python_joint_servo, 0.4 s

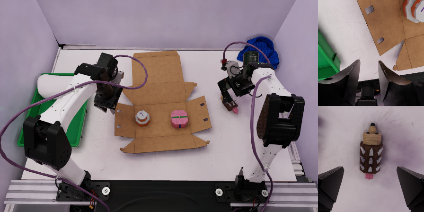R joints -4 108 84 -46 -13 -34, 406 -316 76, 35 21 -91, 53 -85 1, 92. L joints -19 92 82 -67 -1 -3, 288 213 147, 24 -6 -97, -27 -96 0, 31. Camera -178 9 943, 52 1 -85, 1 -100 0
right.servo_j([-0.065, 1.886, 1.462, -0.801, -0.231, -0.599])
right.gripper.move(0.092)
left.servo_j([-0.334, 1.604, 1.434, -1.163, -0.016, -0.049])
left.gripper.move(0.031)

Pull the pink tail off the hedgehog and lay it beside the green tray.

right.servo_j([-0.068, 1.909, 1.389, -0.697, -0.221, -0.529])
right.gripper.move(0.085)
left.gripper.move(0.032)
